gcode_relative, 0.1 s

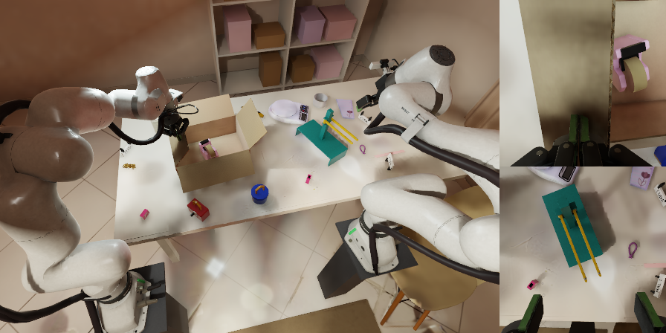R 346 -529 392, 45 1 -89, 3 -100 0, 85. L 535 201 207, 0 -11 -99, 7 -99 11, 0. Camera -306 84 1084, 57 -13 -81, -23 -97 0

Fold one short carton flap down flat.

T2 G91 G1 X0.5 Y-3.9 Z-6.0 A0.7 B0.1 C0.0 S0.1
